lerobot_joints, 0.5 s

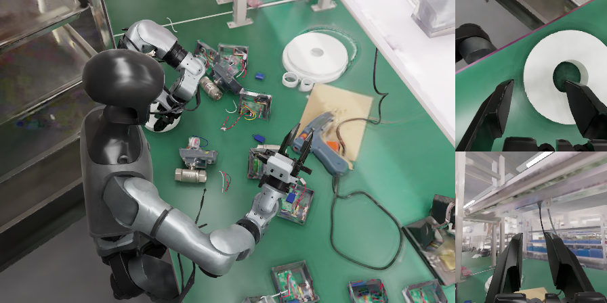R joints -76 -58 87 8 87 -69 6, 375 -81 264, 60 54 59, 69 -73 -4, 23. L joints -112 80 -123 -15 11 -78 -66, 100 228 32, -45 24 -86, 46 89 1, 56. Camera 74 -572 972, 15 56 -82, 96 -27 0
{"right_j1.pos": -76.1, "right_j2.pos": -58.4, "right_j3.pos": 87.3, "right_j4.pos": 7.7, "right_j5.pos": 87.1, "right_j6.pos": -69.2, "right_j7.pos": 6.3, "right_grip.pos": 28, "left_j1.pos": -111.8, "left_j2.pos": 80.0, "left_j3.pos": -123.3, "left_j4.pos": -14.8, "left_j5.pos": 11.2, "left_j6.pos": -77.6, "left_j7.pos": -66.1, "left_grip.pos": 68}

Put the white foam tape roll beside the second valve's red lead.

{"right_j1.pos": -76.1, "right_j2.pos": -58.4, "right_j3.pos": 87.3, "right_j4.pos": 7.7, "right_j5.pos": 87.1, "right_j6.pos": -69.2, "right_j7.pos": 6.3, "right_grip.pos": 28, "left_j1.pos": -108.6, "left_j2.pos": 80.6, "left_j3.pos": -121.3, "left_j4.pos": -15.9, "left_j5.pos": 15.0, "left_j6.pos": -76.4, "left_j7.pos": -64.0, "left_grip.pos": 68}
